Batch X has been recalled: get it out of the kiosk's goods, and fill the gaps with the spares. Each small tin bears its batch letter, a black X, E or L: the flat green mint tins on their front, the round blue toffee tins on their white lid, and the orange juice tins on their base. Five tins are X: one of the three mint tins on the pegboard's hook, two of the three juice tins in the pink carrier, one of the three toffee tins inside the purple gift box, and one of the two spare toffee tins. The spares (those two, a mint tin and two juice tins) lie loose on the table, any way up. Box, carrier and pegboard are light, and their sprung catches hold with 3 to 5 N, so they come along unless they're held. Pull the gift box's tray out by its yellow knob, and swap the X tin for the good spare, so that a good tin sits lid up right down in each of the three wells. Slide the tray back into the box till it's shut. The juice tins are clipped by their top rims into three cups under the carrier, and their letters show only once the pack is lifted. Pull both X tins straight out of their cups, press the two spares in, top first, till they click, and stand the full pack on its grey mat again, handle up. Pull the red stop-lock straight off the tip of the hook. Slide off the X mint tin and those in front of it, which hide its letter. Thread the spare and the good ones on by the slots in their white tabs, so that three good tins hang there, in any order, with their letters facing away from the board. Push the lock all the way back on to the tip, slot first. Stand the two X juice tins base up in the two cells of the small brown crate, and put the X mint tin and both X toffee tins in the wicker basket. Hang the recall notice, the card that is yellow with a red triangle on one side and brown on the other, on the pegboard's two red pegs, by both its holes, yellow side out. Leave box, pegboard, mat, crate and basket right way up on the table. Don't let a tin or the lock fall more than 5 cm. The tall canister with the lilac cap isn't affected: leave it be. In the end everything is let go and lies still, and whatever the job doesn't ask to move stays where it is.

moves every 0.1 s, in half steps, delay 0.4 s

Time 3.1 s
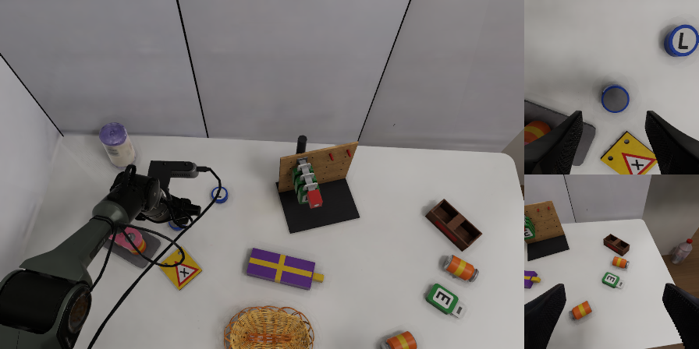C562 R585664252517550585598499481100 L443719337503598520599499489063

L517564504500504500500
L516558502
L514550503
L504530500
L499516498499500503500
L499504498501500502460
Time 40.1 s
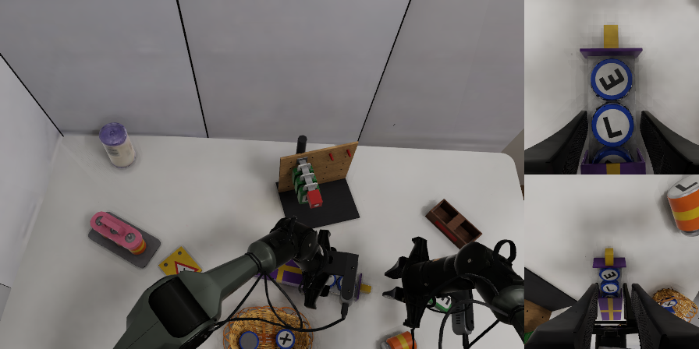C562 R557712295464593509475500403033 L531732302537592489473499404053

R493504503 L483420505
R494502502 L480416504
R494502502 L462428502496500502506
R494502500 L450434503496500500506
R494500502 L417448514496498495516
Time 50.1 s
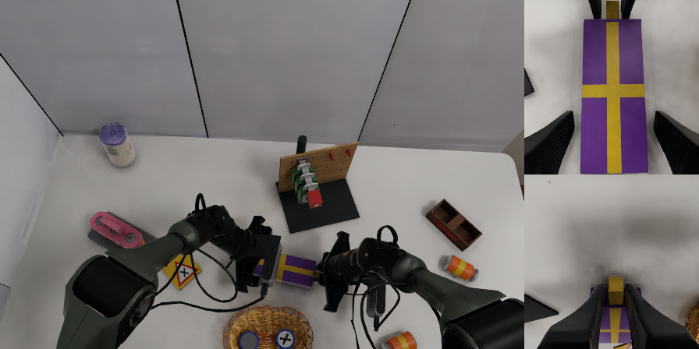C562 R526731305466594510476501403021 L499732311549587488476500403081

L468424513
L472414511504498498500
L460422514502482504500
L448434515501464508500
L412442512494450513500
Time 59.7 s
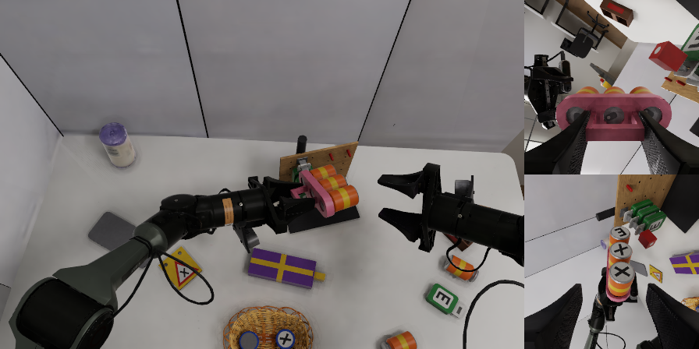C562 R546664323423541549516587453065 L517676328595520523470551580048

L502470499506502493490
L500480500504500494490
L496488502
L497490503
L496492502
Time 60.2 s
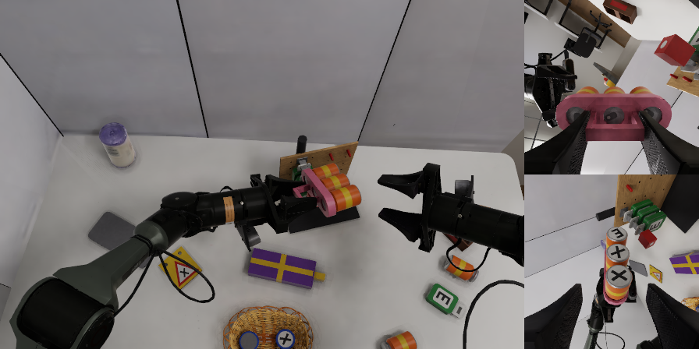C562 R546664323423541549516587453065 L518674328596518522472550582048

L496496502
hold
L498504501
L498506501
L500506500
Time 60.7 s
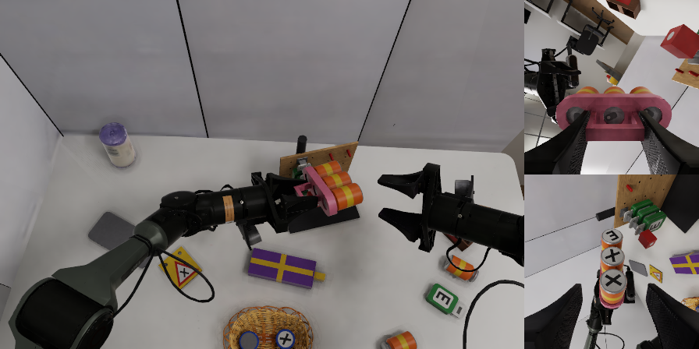C562 R546664323423541549516587453065 L518672328596515522473549583048

L500504500
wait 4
R484498498
R471494497502502499500
R466494496
R469498498
R482506499498506501500
R494508500496506502500
R501510502496506500500
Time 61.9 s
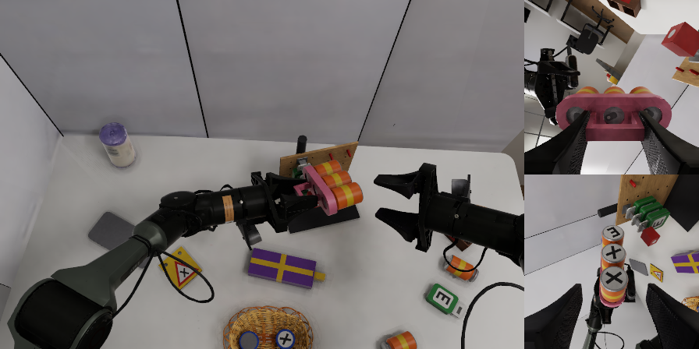C562 R543663322423540549517587454065 L518671328596515522473549583048

R503510501
R503510501
R503510501
R503508501
R502506499
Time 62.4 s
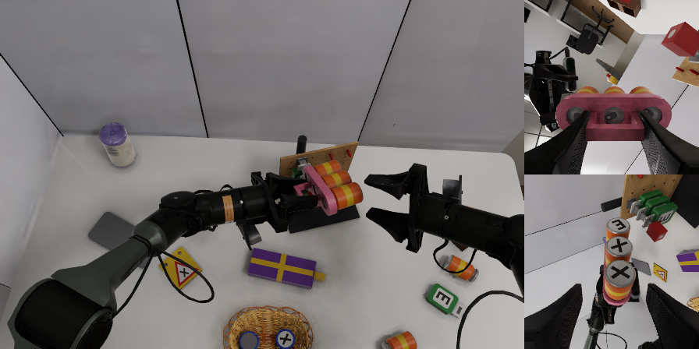C562 R540662322423540550516588455065 L518671328596515522473549583048

hold
hold
hold
hold
R484512513
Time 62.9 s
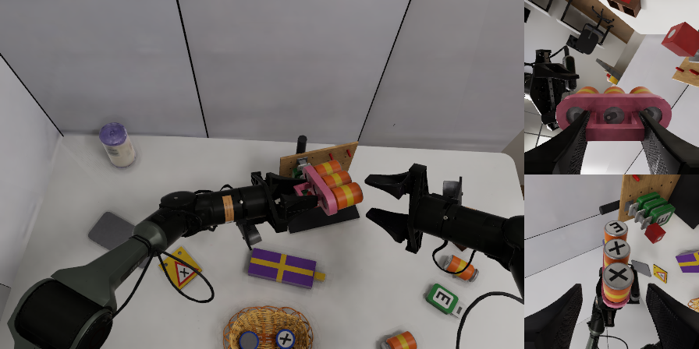C562 R540662322424541551515587453065 L518671328596515522473549583048

R467524526501498497500
R458528530
R460526534
R477508522
R490496513503500503500
R497492510502500504460
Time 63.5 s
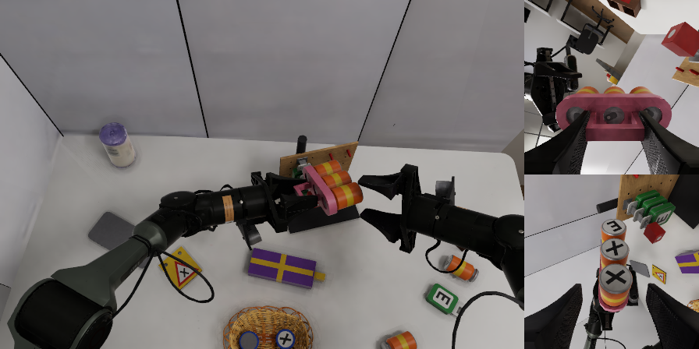C562 R537665323424542550517587453065 L518671328596515522473549583048

R499492509502500504460
R499494507503500501460
R500496506501500502462
R500496506501500502462
R500496506501500502462
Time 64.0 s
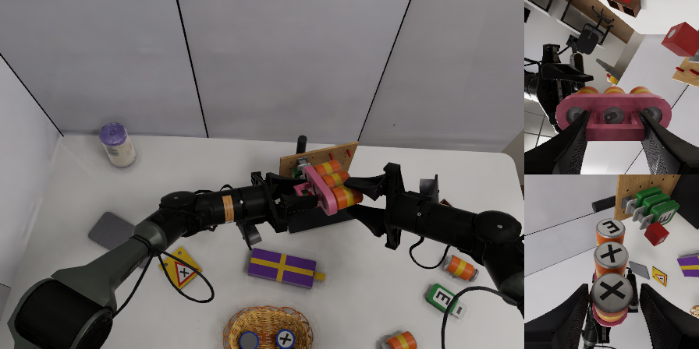C562 R533667325424542550517586453045 L518672328596515522473549583048

R500496504
R499496503
R499496503
R499496503
R500496500
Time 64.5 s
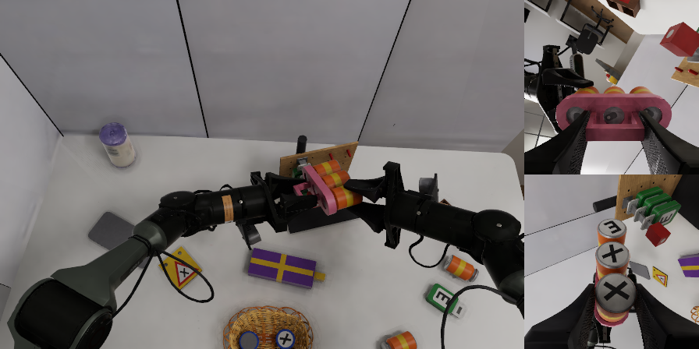C562 R533667326424542550517587453038 L517672328596515522473549583048

hold
R513498501
R525500503499498498490
R532502504
R538504508
R551502508
R559500508500506496490 L496502502
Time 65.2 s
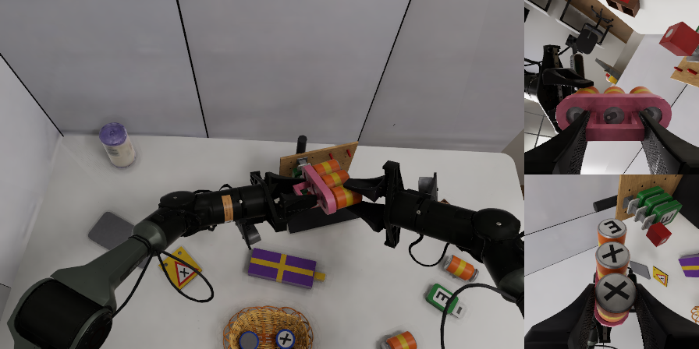C562 R533667326423542549517587453038 L517672328596515523473549583048

R558500500 L496502502
R553502492
R544500491
R536498492498498496490
R520500492
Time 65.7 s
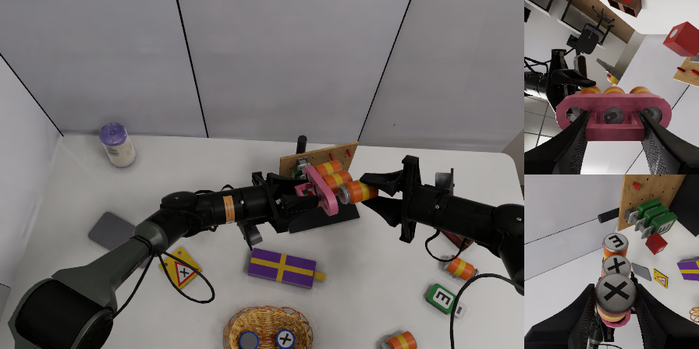C562 R540666328424540551515587453038 L518671328596515522473549583048

R511506491
R505508491
R503508492
R503508492
R503508492
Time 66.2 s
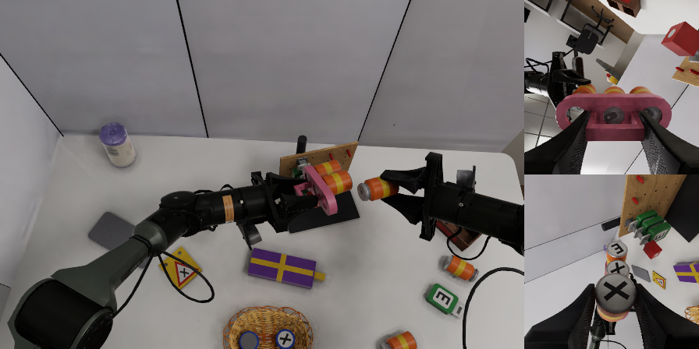C562 R548664328424540551515587454038 L518671328596515522473549583048

R501508493
R500504496
hold
hold
hold
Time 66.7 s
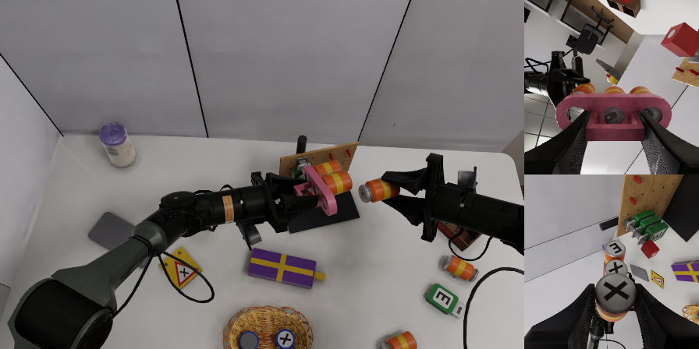C562 R548664327424541551516587453038 L518672328596515522473549583048

R517502504502500495490
R533502512503502490490
R558508520511504468490
R571514527518508448490
R586540530517508435490
R596558534516510429490
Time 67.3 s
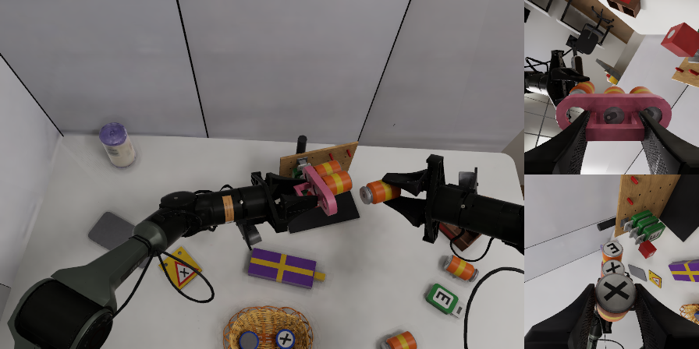C562 R549665327424542550517586452038 L518672328596515522473549583048

R600568535517510426490
R601574537517508424490
R603580536517508424490
R602586534517508424490
R600590533517508424490
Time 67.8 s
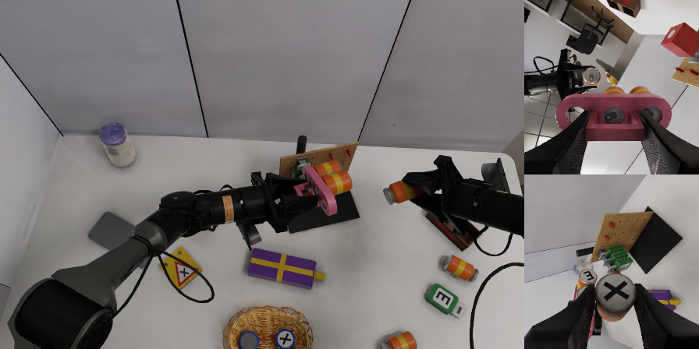C562 R563672331444561556545579459038 L518672328596515522473549583048

R597588532518508422490
R594586531518508422490
R590582530518506422490
R578570527518506428490
R564560524518504432490
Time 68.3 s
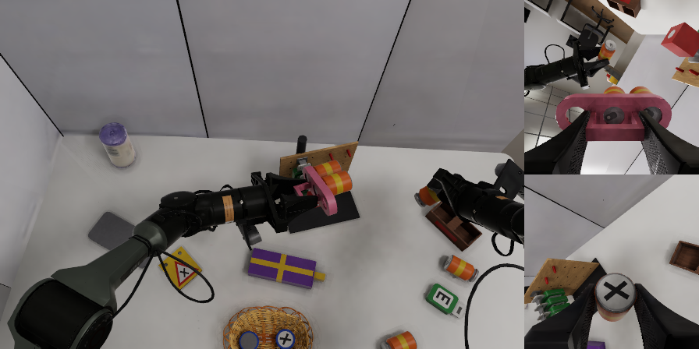C562 R583688337481574565576552462038 L518672328596515522473549583048

R544550519516504439490
R532544515516504444490
R521540509512502461490
R515538505509502479490
R508522503507502491490
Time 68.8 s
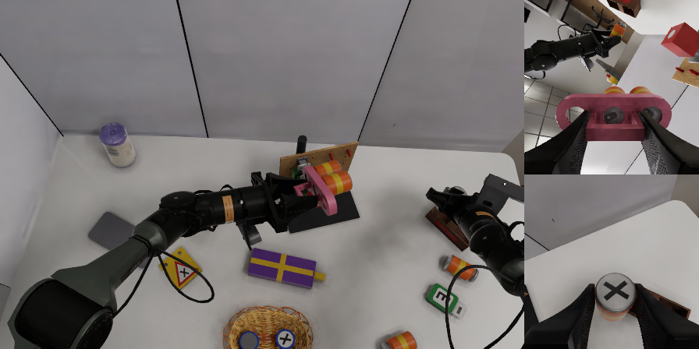C562 R599705341518567572591516462038 L518672328596515522473549583048

R502508506506500493490
R500498506504500494490
R502494504504500494490
R502494504504498494490
R502494504505500496490
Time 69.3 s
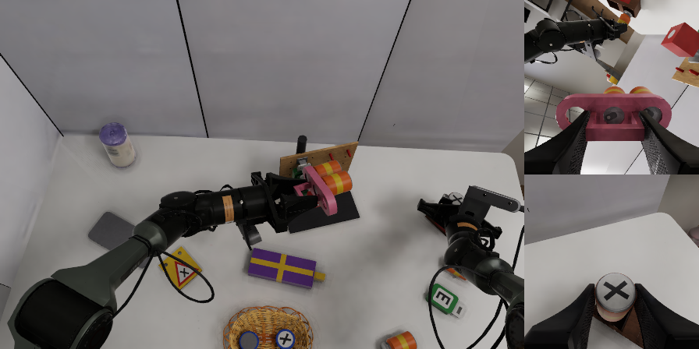C562 R602714342530560574593501462038 L518672328596515522473549583048

R502496504
hold
hold
hold
hold
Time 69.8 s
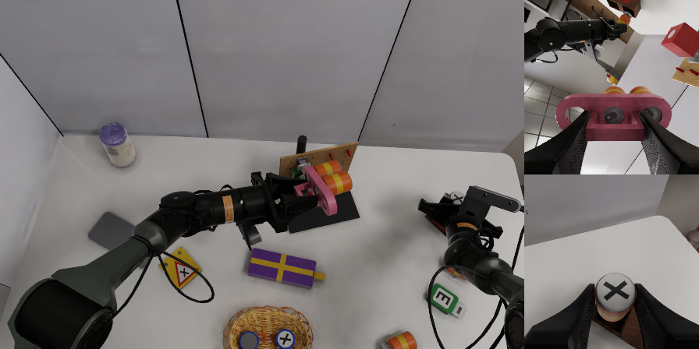C562 R602713342531559575592500462038 L518672328596515522473549583048

hold
hold
hold
R497512497500500496490
R491522495500500494490
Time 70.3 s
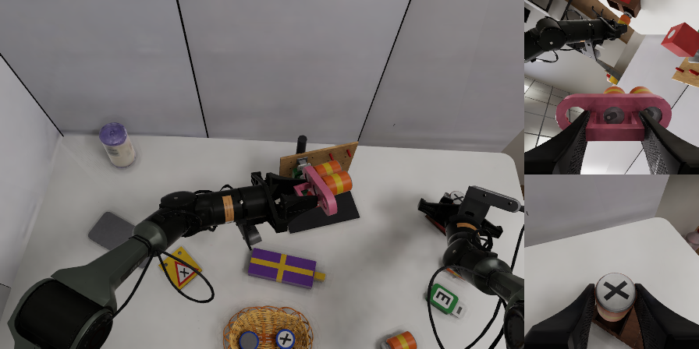C562 R603713342531558575592499462038 L518672328596515522473549583048

R495538493
R502548495
R507546497502504499490
R506540500
R504524500
R501510502
R499508498498500501516
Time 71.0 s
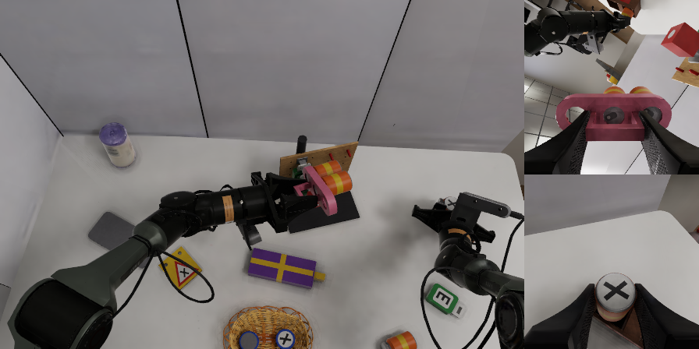C562 R601720341533557575593497462038 L518672328596515522473549583048

R499508498498500501516
R499508498496500502514
R499506498
R499504498
R499504498
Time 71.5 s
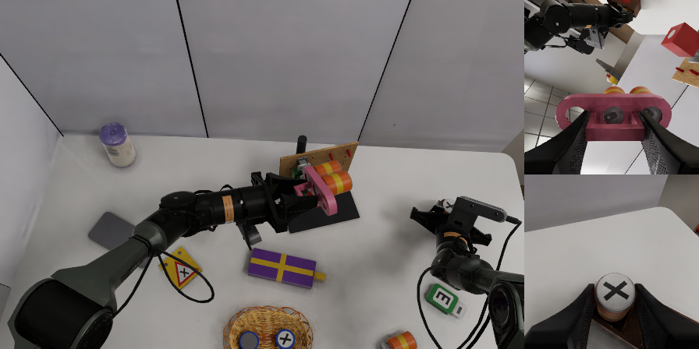C562 R602723342534556576592497461045 L518672328596515522473549583048

R499504498
hold
hold
hold
hold
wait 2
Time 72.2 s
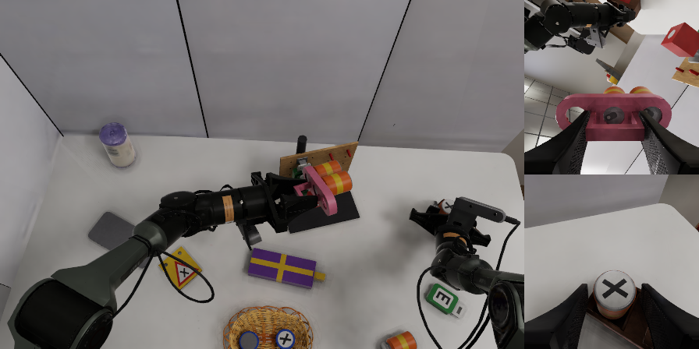C562 R602724341533557575592497461053 L518672328596515522473549583048

R492478490
R479458480500498500500
R474444467
R477440460499498503500
R481436463497498519500
R484428470494498533500
R460422471488496550500
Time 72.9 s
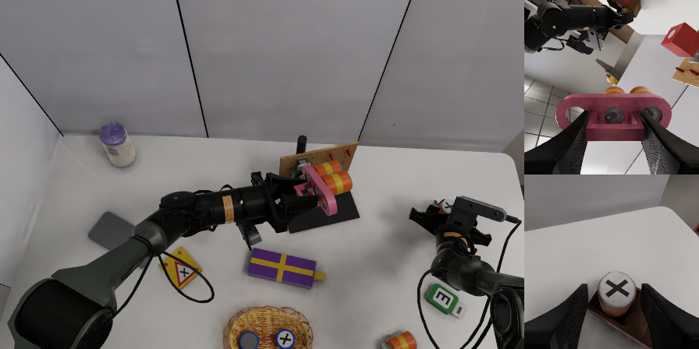C562 R600720340533557575592497462053 L518672328596515522473549583048

R444418469486496562500
R423412471484494567507
R413414471483494570507
R407412473483494570506
R403412473482492568500
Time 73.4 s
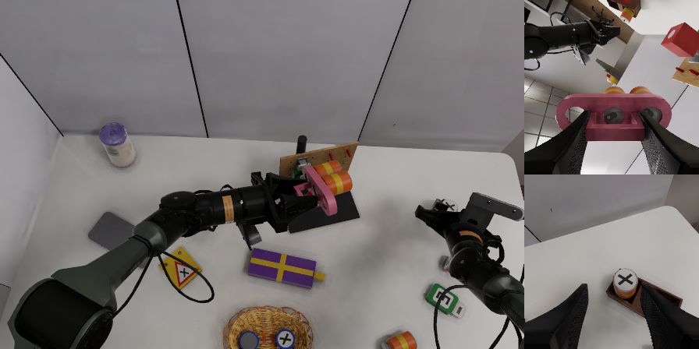C562 R594705334520565574592512464053 L518672328596515522473549583048

R398410477484492571505
R394408478484494573500
R391412482484494573500
R389416482484494571500
R391424486484492571500
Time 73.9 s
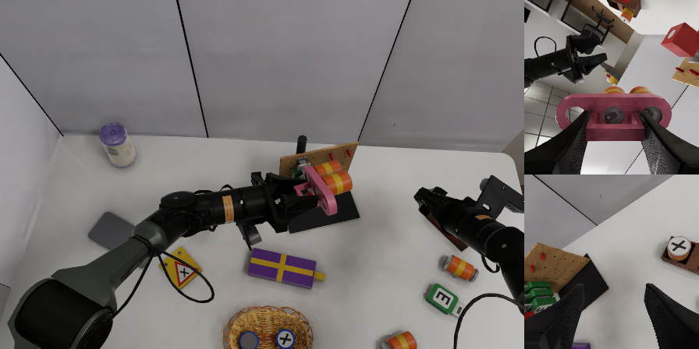C562 R576687330484574566579550464062 L518672328596515522473549583048

R394432489484492573500
R403452494485492569500
R412472501486492566500
R431494506487494553500
R445512509491494542500
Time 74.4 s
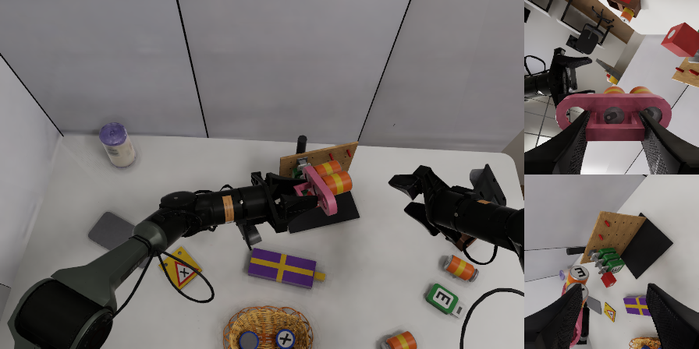C562 R555670327448563557549577460065 L518672328596515522473549583048

R457522511493496526500
R460524514494496513500
R473516509496498506500
R485510506
R496504506
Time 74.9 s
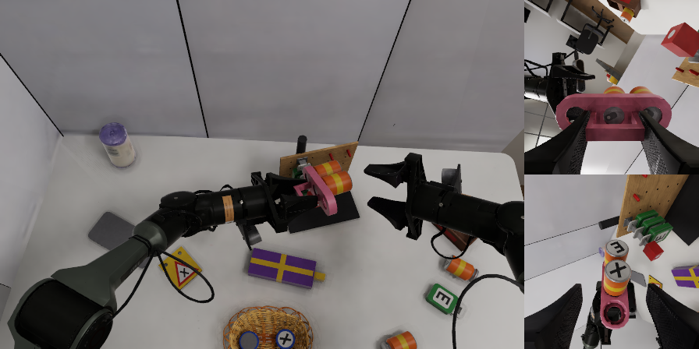C562 R541666329426543552519587455065 L518672328596515522473549583048

R500502504
hold
hold
hold
hold
